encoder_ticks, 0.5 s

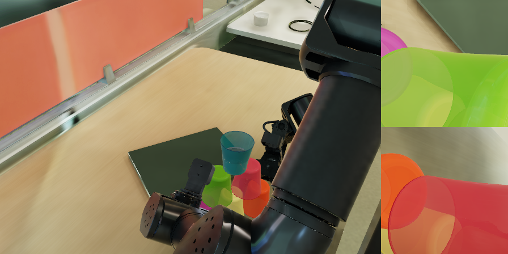R joints 13 -25 39 -87 16 -7 48, 186 17 16, -6 82 -57, 100 7 0, 77. L joints -5 50 -54 -91 7 5 -37, 279 130 16, 4 -68 -74, -100 -7 0, 77. Camera -24 696 762, 42 -69 -58, -85 -52 0
2198,1764,2487,1055,2231,1968,2589,77,1988,2612,1434,1011,2125,2100,1624,77

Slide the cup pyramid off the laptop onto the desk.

2201,1757,2484,1048,2228,1969,2591,95,1989,2618,1437,1000,2131,2101,1622,94
